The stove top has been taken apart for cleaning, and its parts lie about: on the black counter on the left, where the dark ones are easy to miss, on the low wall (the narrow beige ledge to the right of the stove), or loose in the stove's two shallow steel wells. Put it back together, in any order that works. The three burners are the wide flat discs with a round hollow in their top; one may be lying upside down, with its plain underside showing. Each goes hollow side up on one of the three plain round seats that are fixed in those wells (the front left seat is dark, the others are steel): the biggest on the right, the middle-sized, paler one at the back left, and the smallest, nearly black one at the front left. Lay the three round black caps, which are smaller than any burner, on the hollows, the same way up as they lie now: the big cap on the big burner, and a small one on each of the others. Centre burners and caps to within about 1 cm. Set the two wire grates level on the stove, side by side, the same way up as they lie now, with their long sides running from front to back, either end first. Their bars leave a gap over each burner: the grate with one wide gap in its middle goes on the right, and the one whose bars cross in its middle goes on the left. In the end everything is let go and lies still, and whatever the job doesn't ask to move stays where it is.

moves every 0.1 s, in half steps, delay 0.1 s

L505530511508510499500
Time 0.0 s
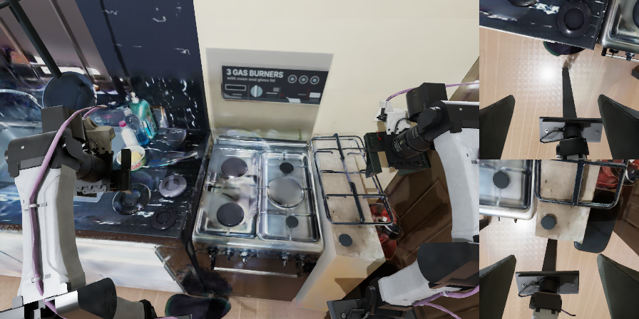C548 R594632357499591542600499505087 L416629339495587548599500511087

L508562519516520498500
L517598524525534493500
L525612525531546492500
L533622528533554490500
L537628531536558488500
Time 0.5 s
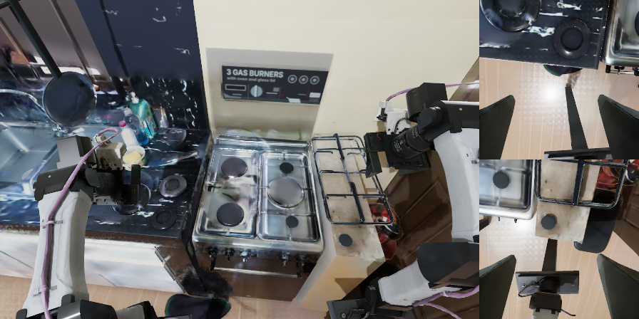C548 R594632357499591542600499505087 L415652346504578562600499494087

L539626531536560488500
L543622529536560488500
L540606523529552489500
L537602514522542488500
L528586505513530489500
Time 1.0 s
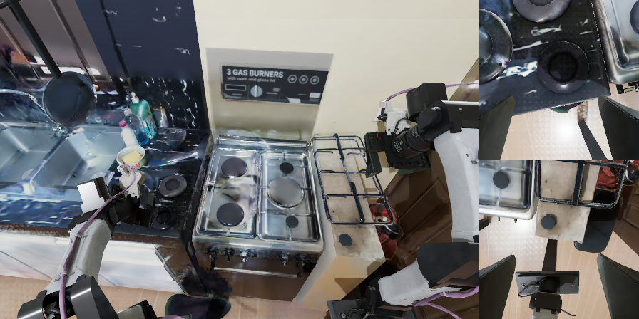C548 R594632357499591542600499505087 L418677353525564572595500467087

L522572501509522491500
L516548500507514495500
L512534499505510495500
L510516499504508496500
L508504501504506496500
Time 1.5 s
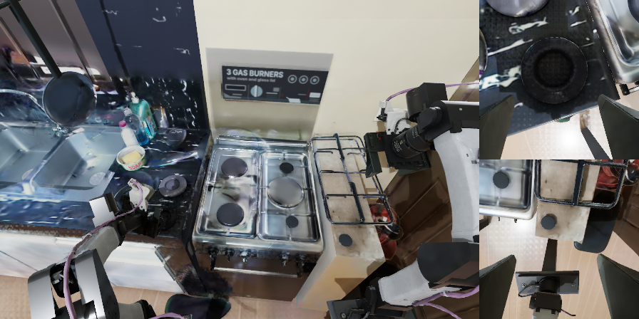C548 R594632357499591542600499505087 L420691354533561572591499459087

L506498503504506496500
L506496503504504496500
L506496503504504496500
L506496503504504496500
L506494503504504496500
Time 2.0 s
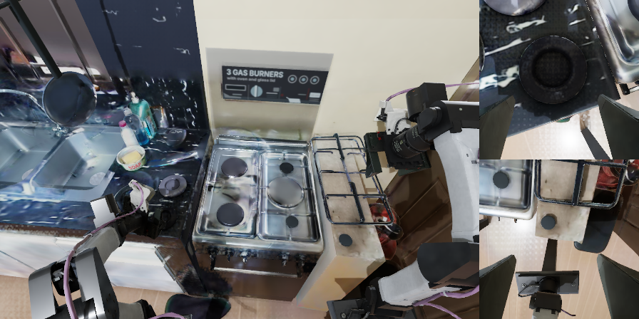C548 R594632357499591542600499505087 L420692353534561572591499458087

L506494503502504496500
L506494503502504496500
L506494503504504496500
L506494503504504496500
L506494503502504496500
L506494503502504496500
L506494503504504496500
L506494503504504496500
L506494503502504496500
L506494503502504496500
L506494503504504496500
L506494503504504496500
L506494503502504496500
L506494503502504496500
L506494503504504496500
L506494503504504496500
L506494503502504496500
L506494503502504496500
L501520506504504496500
L497544510504504496500
L500560504501504494500
L504560498499504494500
L506542503500504496500
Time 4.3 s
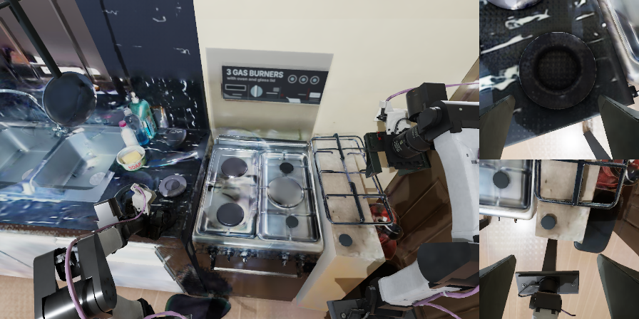C548 R594632357499591542600499505087 L419699355533560572591499459087

L508534503500506496500
L508518501502504496500
L508508501502504496500
L508498501502504496500
L508498503502504496500
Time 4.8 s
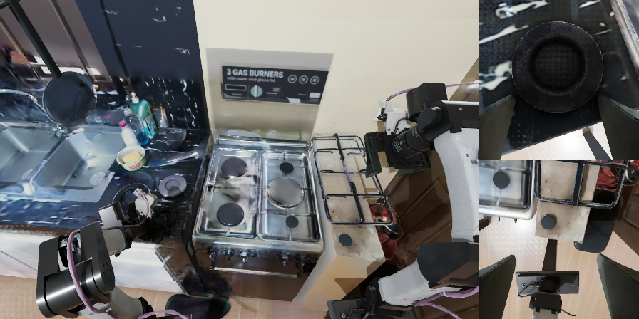C548 R594632357499591542600499505087 L419705355534561572591498459087

L508498503502504496500
L508498503502504496500
L508498503502504496500
L508498503502504496500
L506498501502504496500
L506498501
L504496500
L502496502
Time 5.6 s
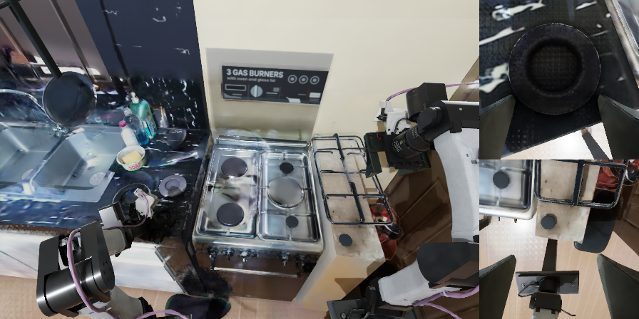C548 R594632357499591542600499505087 L420705355536560572590497457087

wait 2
L503498508
L508498515
L508500519
L508502519
L502508516
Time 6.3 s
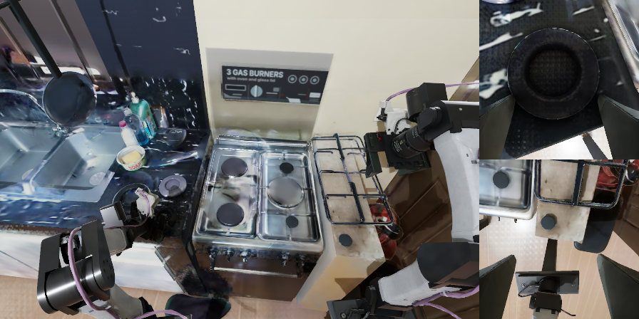C548 R594632357499591542600499505087 L421705357537559572590498456087

L499514512
L495514507
L494514501496496504500
L494514499494496503500
L494514499494496503500
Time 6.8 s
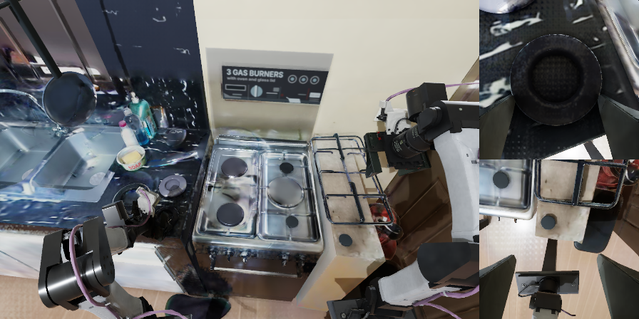C548 R594632357499591542600499505087 L422705358538557573590498456087

L494514499494496503500
L494514499494496503500
L494514499494496503500
L494514499494496503500
L494514499494496503460
L494514499494496503460
L492514499494496503460
L494514499494496503460
L494514499494496503460
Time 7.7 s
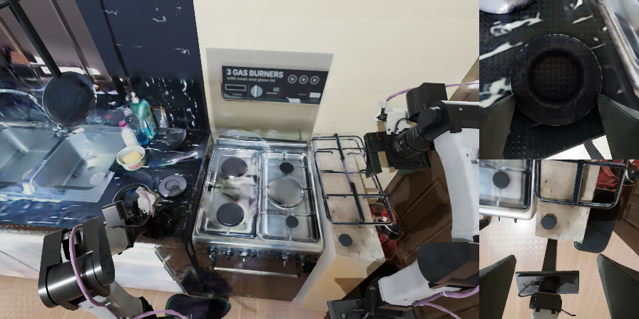C548 R594632357499591542600499505087 L422705358538556573590498456086

L493484507502496504490
L492454513509496505490
L497410508509496505490
L499368506511496505490
L541374525515498508490
L579398544519498510490
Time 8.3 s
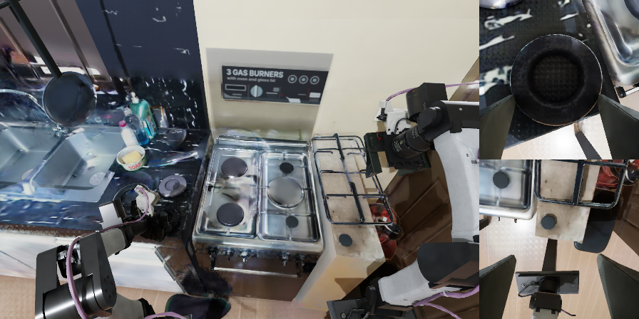C548 R594632357499591542600499505087 L424697355538559572590496456086

L616454538507496505490
L619488532502488502490
L618508526496482502490
L614526520492480501490
L608534521490478501490
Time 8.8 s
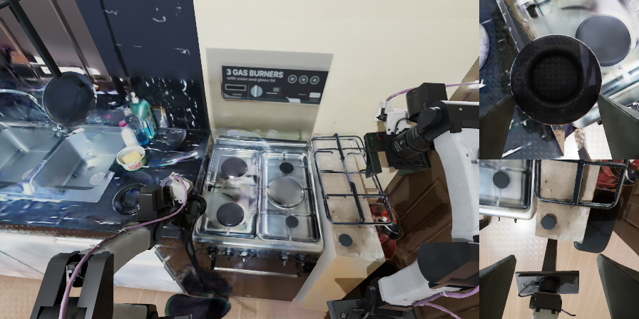C548 R594632357499591542600499505087 L453691361542557571586502448086

L603524528496476502490
L584522538502476500490
L569518548508478499490
L537526545508480499490
L516532536508482499490
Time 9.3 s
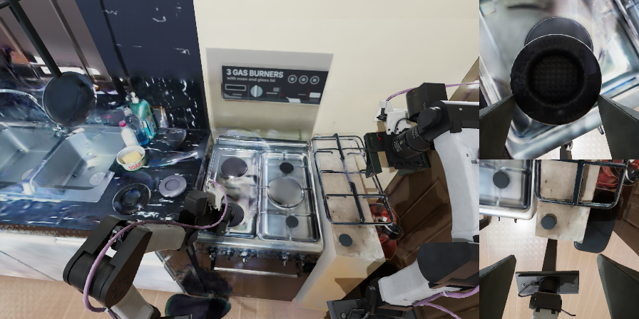C548 R594632357499591542600499505087 L476705361539563567587499451086

L504520533508484499490
L501514524508488499490
L498500520506490501490
L498492518506492501490
L498486516506494501490
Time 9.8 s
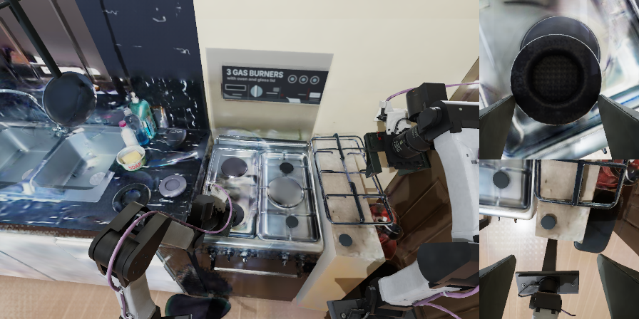C548 R594632357499591542600499505087 L476711363536562570589499454086

L498486514506494501490
L498486516506494499490
L498486514506494499490
L498486514506494501490
L498486514506494501490
L498486514506494501490
L498486514506494501490
L498486514506494501490
L498486514506494501490
L498486514504494498490
L501486512504496498490
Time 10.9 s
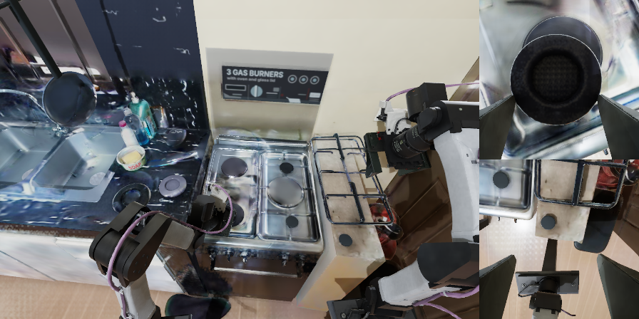C548 R594632357499591542600499505087 L476711364535562571589500455086

L503488512
L503488510
L503488510
L503488510
L503488510
L505486511
L505488511
L505488511
L503488510
L505488511
L505488511
L514496522
L524506533
L533516540502500498490
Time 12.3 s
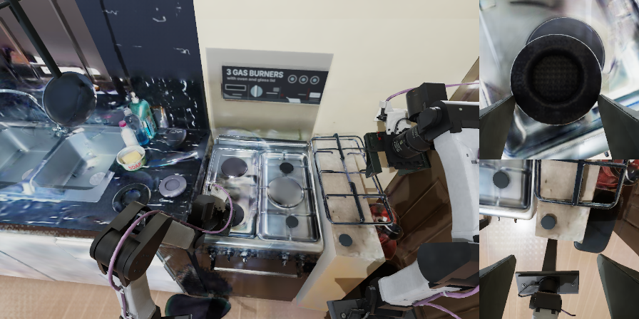C548 R594632357499591542600499505087 L477712366534561571590501456086

L534522538500500500490
L526522531
L519522526
L510520517
L507518513
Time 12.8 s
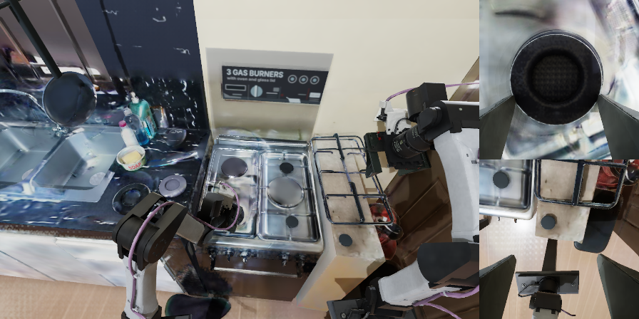C548 R594632357499591542600499505087 L481718370534562571590501456086

L505508511
L505502509
L503502506
L503502506
L503502506
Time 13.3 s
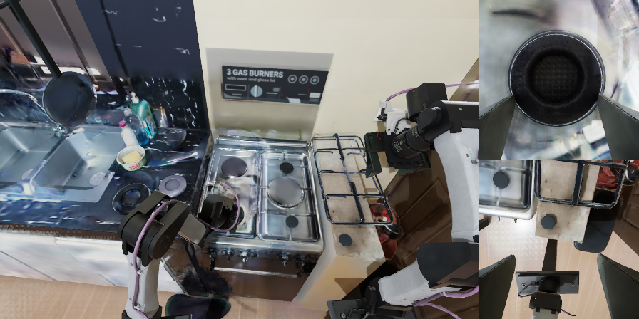C548 R594632357499591542600499505087 L481719370534561571590501456086

L503500506
L504500504
L503500506
L503502506
L503500506
L504500504
L504500504
L503500506
L504502504
L504500504
L504500504
L504502504
L504502504
L503500506
L504500504
L503500506
L504500504
L504502504
L503500506
L503500506
L503500506500500500514
L503500506
L503500506
L504502504
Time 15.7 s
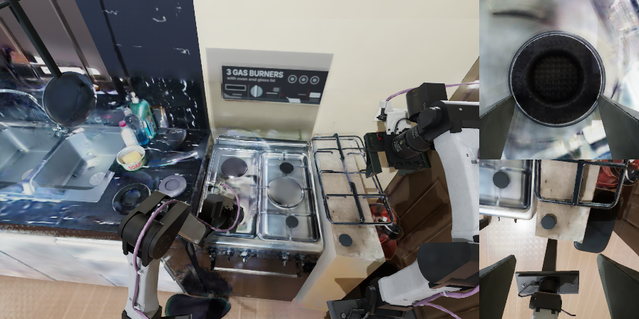C548 R594632357499591542600499505087 L482719371534561571590501456086

L502504502
L500504500
L495474487
L489444475
L484402464
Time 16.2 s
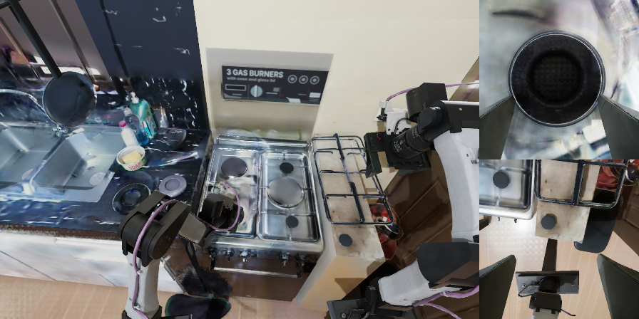C548 R594632357499591542600499505087 L481717369533563570590501456086

L481372459
L480360465
L481358476
L442390511498494500500
L409408552498488498500
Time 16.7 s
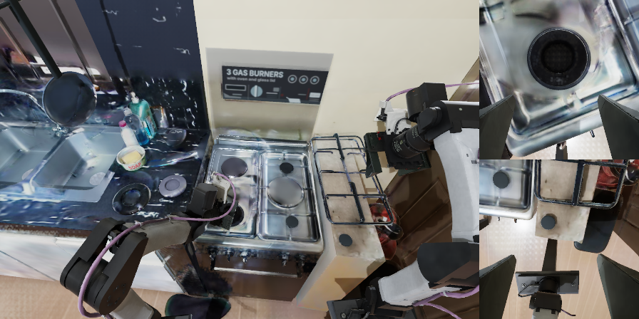C548 R594632357499591542600499505087 L477694363532565569590501457086

L371448569494486499500
L365474567490490501500
L369486565490494501500
L370500563486496500500
L370502561486498500500
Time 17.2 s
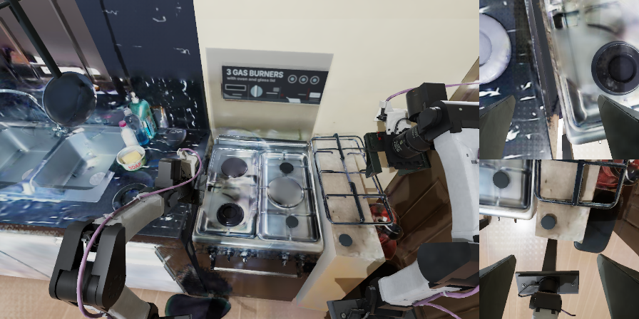C548 R594632357499591542600499505087 L449685376520569569596499473086

L367498565488498501500
L367496567488496503500
L367498567488496503500
L369500565488496503500
L368500563490494501500
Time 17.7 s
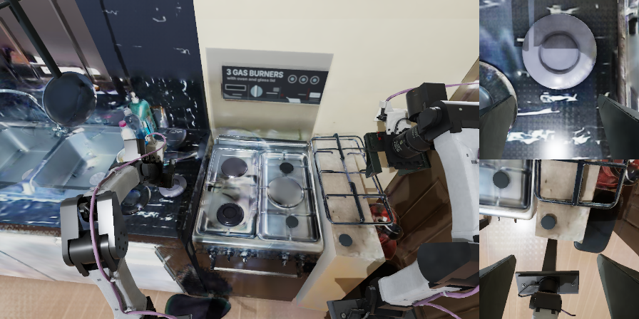C548 R594632357499591542600499505087 L416685391510579561599498486086

L378500558492496501500
L387500553492496501500
L414516542492498501500
L436530533
L466542514
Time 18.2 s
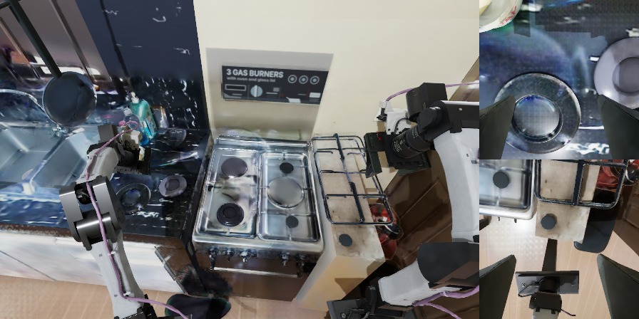C548 R594632357499591542600499505087 L395685402505582557600500493086

L484544502
L494528499
L498520498
L499520494496502496500
L499520492496502496500
